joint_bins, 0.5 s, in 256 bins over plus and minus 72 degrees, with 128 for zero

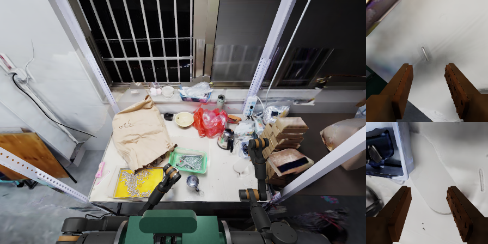R joints 146 -85 84 79 8 -124 -91, 520 -505 103, 17 -1 -99, -98 -10 -17, 29. L joints -98 -131 142 -94 22 130 -101, 347 51 58, 1 -1 -100, 81 -58 1, 26. Camera -41 -54 1179, 64 2 -76, 0 -100 -3

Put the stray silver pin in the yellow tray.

128 129 127 128 130 128 130 103 132 130 128 132 128 120 127 88
